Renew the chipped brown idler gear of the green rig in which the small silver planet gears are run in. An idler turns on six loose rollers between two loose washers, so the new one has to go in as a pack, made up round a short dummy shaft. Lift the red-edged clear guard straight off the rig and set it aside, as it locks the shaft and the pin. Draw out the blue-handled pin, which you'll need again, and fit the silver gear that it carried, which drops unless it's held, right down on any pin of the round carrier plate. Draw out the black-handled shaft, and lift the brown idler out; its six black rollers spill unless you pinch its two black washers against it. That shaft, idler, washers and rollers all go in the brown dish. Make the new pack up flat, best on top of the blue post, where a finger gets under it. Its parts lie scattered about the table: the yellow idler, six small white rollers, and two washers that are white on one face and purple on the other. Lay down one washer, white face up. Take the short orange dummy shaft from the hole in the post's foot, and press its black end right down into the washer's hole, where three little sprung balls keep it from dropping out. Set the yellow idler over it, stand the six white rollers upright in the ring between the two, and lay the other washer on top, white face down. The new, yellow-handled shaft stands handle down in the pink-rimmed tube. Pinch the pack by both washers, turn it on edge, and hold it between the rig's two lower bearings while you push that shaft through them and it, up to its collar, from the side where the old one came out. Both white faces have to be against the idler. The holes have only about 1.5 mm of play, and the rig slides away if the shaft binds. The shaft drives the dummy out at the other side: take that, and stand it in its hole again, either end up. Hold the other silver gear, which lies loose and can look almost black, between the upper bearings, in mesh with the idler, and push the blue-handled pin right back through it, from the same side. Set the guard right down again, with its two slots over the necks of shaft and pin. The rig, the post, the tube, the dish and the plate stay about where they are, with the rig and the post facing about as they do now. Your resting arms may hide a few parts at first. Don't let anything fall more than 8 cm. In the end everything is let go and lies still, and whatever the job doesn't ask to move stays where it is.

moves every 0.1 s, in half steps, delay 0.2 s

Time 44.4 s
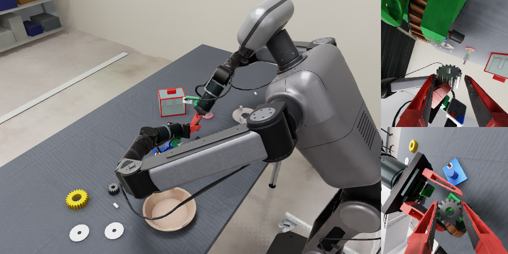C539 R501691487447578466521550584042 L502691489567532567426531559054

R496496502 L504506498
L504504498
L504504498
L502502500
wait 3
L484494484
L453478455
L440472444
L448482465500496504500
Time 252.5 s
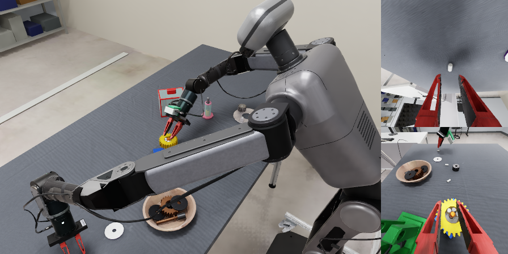C539 R476696481452554431418500557029 L414718367524590465583500556029

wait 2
L502518500
L504552500500496502500
L508564499
L512542503
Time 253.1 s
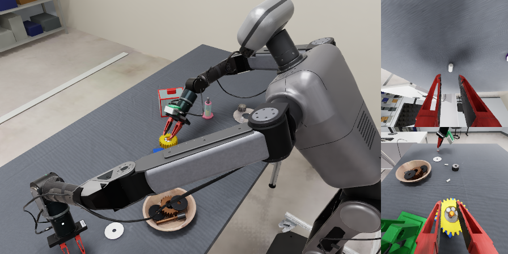C539 R476696481452554431418500557029 L413721366523591465582501557029

L507516507
L500504504
L498502504
L498502504
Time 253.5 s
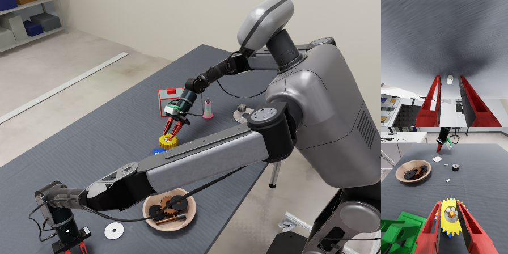C539 R476696481452554431418500557029 L415726366525590465582500557029

L498500504
L498500504
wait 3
L500500500500500500470
L500500500500500500470
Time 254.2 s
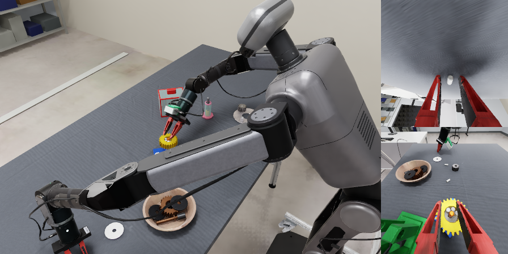C539 R476696481452554431418500557029 L415726366524590465582500557029

L500500498500500500484
L500500498500500500492
L500500498500500500492
L500500500500500500492
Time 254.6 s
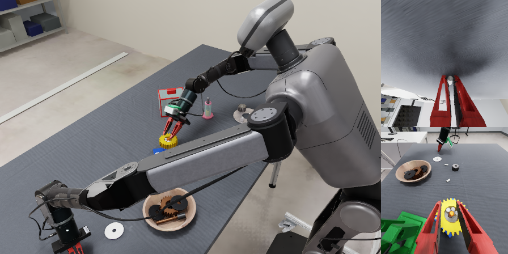C539 R476696481452554431418500557029 L415726366524591465582500557009

L500488498
L500476496
L499468494
L497466486498496500492
L497478488
L497490494
